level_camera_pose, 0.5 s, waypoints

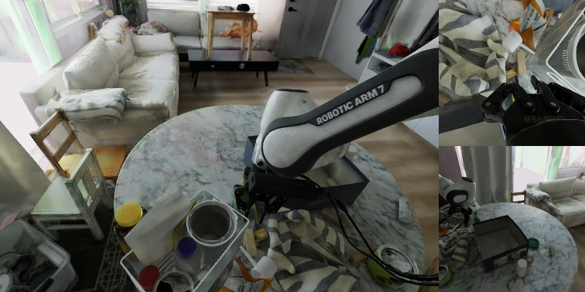R 118 511 331, -12 96 -26, -99 -12 3, 40. Camera 585, 3 63 78, 100 -5 0
R530628333488596474401488503040

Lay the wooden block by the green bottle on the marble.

R529632331486595472401486502040
